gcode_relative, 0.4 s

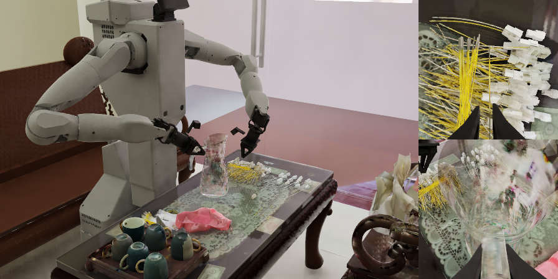R 354 -91 221, 52 64 -56, 79 -62 1, 19. L 356 255 94, -38 -5 -92, -12 99 0, 13. Camera 1363 -1508 912, -53 77 -34, 82 57 0

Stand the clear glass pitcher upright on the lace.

T1 G91 G1 X-0.4 Y0.3 Z-17.1 A-0.1 B0.3 C0.2 S0.0
T2 G91 G1 X0.0 Y0.0 Z0.0 A0.0 B0.0 C0.0 S13.9
